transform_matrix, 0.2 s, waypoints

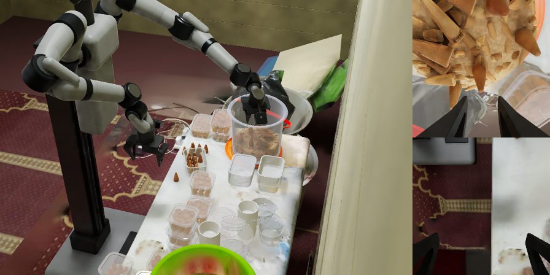R 267 -215 167, -4 -1 -100, 100 -1 -4, 89. L 536 173 127, -14 13 -98, -90 -44 7, 31. Camera 846 -1446 1274, -23 76 -60, 96 29 0
right matrix: 0.007 0.999 -0.038 0.267 1.000 -0.007 -0.005 -0.215 -0.006 -0.038 -0.999 0.167; gripper: 0.089
left matrix: 0.419 -0.896 -0.145 0.536 -0.889 -0.437 0.135 0.173 -0.184 0.072 -0.980 0.127; gripper: 0.031

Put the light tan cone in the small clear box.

right matrix: 0.007 0.999 -0.036 0.267 1.000 -0.008 -0.004 -0.215 -0.004 -0.036 -0.999 0.167
left matrix: 0.428 -0.893 -0.140 0.536 -0.886 -0.445 0.126 0.171 -0.175 0.070 -0.982 0.121; gripper: 0.032
